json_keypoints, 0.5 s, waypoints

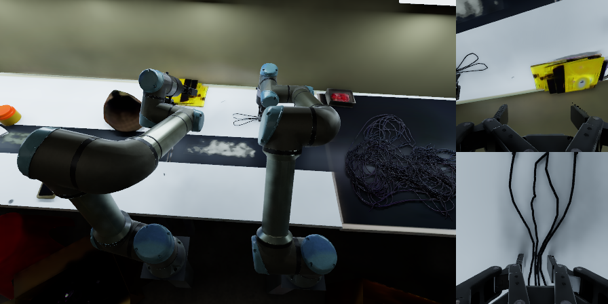R 728 -110 13, 0 0 -100, -100 0 0, 36. L 647 254 258, 66 -18 -73, 26 97 0, 88. Camera -199 31 1067, 55 1 -84, 6 -100 2
{"right": {"points": [728.7, -110.3, 133.5, 756.6, -110.1, 13.4, 700.3, -110.3, 13.5]}, "left": {"points": [567.7, 275.4, 345.3, 660.9, 305.9, 257.7, 632.8, 202.0, 257.7]}}

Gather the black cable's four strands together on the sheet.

{"right": {"points": [728.6, -110.3, 133.0, 753.2, -110.1, 12.9, 703.3, -110.3, 13.1]}, "left": {"points": [567.5, 275.6, 345.1, 660.9, 306.0, 257.8, 632.8, 202.2, 257.7]}}
